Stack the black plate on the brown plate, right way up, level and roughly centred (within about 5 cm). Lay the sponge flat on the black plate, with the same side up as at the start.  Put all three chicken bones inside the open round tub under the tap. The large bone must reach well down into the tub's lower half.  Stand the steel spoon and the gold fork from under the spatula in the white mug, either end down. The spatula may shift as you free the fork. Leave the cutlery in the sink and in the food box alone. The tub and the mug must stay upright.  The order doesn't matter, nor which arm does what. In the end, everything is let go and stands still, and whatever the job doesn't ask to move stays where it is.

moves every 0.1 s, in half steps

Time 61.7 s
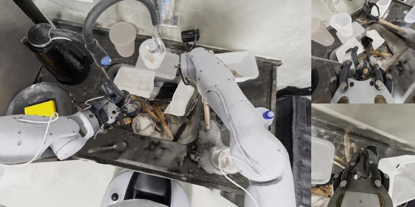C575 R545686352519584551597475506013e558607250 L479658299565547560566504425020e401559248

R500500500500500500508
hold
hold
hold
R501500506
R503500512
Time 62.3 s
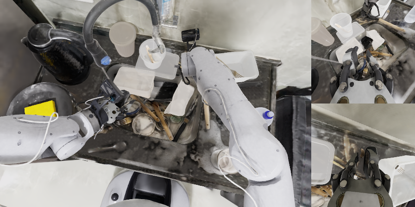C575 R545686353518584551597475506021e558607250 L479658299565547560566504425020e401559248

R501500514
R499500506
hold
hold
hold
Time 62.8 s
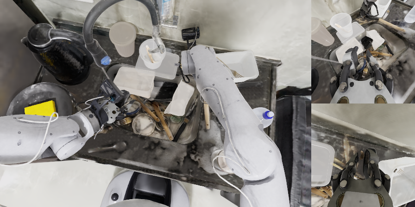C575 R545686355519584551597475506021e555609250 L479658299565547560566504425020e401559248

R500504500500500500479
R500506500500500500479
R500506500500500500491
R498506498500500500491
R498506498500500500491
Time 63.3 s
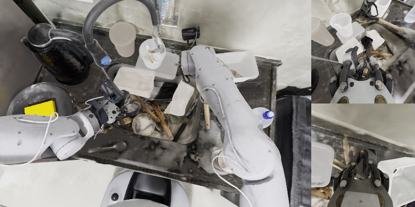C575 R545686355519583552597475505011e555609250 L479658299565547560566504425020e401559248

R498506498
R497506497
R497506497
R497504497
R497504497
R499504496
R500504498
R500504498
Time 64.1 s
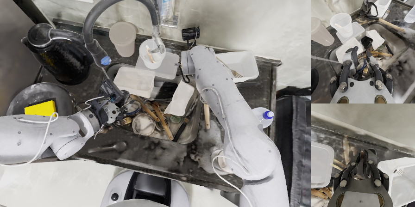C575 R545686355519583552597475505011e556609250 L479658299565547560566504425020e401559248

R499504496
R499504496
R497488495
R496472491
R496460493
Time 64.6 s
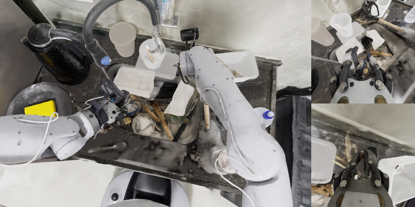C575 R544684353519584551597475506011e557607250 L479658299565547560566504425020e401559248

R500450500504500499491
R503466503
R503482505
R505490505
R503490503
